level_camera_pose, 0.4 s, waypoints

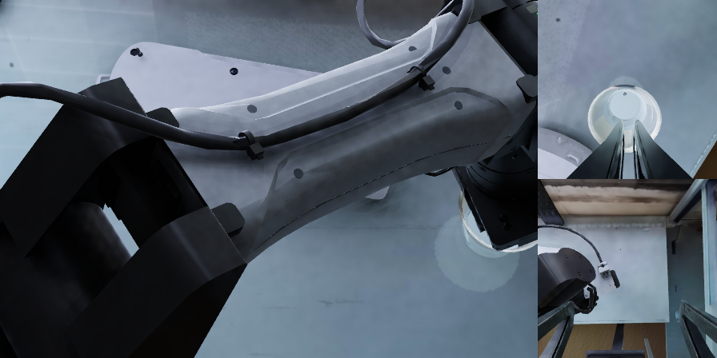R 293 411 263, 3 88 48, 100 0 -7, 98. L 196 651 276, 25 97 7, 31 -1 -95, 12. Camera 719, 2 91 41, 100 -3 0
R573603316503588548600500493098 L549663319525597507531499405012

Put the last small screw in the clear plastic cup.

L528643317517598511558499418012
